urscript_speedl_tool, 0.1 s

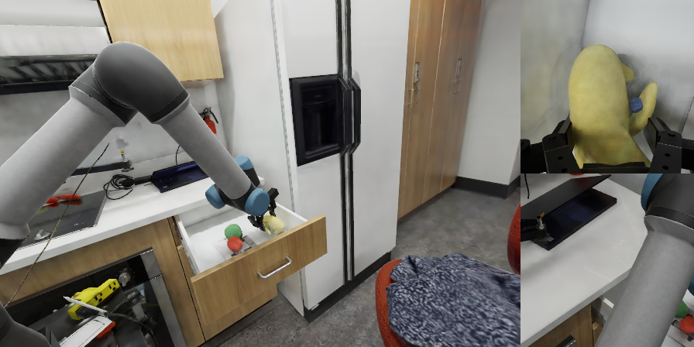R -29 466 767, 23 95 19, -66 30 -69, 59. Camera 355, -4 32 95, 99 13 0

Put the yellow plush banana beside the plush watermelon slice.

speedl(in_tool([0.004, -0.040, -0.273, 0.00, 0.00, 0.00]), a=5)
rq_move(200)
